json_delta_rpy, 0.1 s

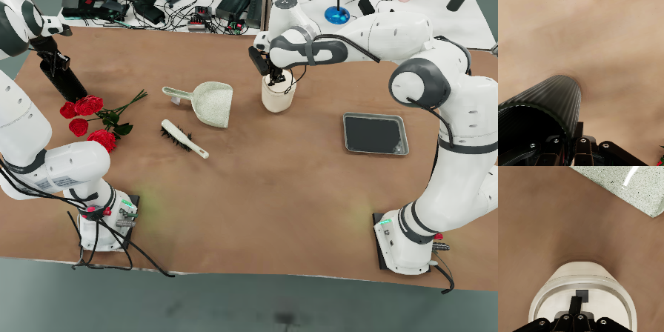R 544 -39 149, 2 4 -100, 86 51 4, 0. L 514 806 173, 0 0 -100, -26 -96 0, 7. Camera -289 14 1030, 45 2 -89, 7 -100 1

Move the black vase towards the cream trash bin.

{"right": {"position": {"x": -0.1, "y": -0.1, "z": 0.4}}, "left": {"position": {"x": -0.1, "y": 0.3, "z": -0.1}, "rotation": {"roll": -0.2, "pitch": -0.1, "yaw": 0.1}, "grip": 0.00}}
